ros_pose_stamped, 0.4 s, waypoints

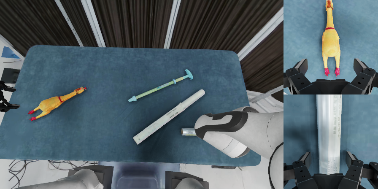R 296 -368 24, 0 0 -100, -100 -6 0, 64. L 348 577 202, 19 -29 -94, -83 -55 0, 85. Camera 144 -19 844, 38 4 -92, 8 -100 -1
right_pose: {position: {x: 0.2963, y: -0.3684, z: 0.0241}, orientation: {x: -0.729, y: 0.685, z: 0.001, w: 0.001}}
right_gripper: {position: 0.0637}
left_pose: {position: {x: 0.3482, y: 0.5772, z: 0.2022}, orientation: {x: 0.867, y: -0.467, z: 0.152, w: 0.083}}
left_gripper: {position: 0.0848}

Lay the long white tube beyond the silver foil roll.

right_pose: {position: {x: 0.2961, y: -0.3628, z: 0.0978}, orientation: {x: -0.745, y: 0.667, z: 0.002, w: 0.000}}
right_gripper: {position: 0.0643}
left_pose: {position: {x: 0.3480, y: 0.5770, z: 0.2023}, orientation: {x: 0.867, y: -0.467, z: 0.152, w: 0.083}}
left_gripper: {position: 0.0850}
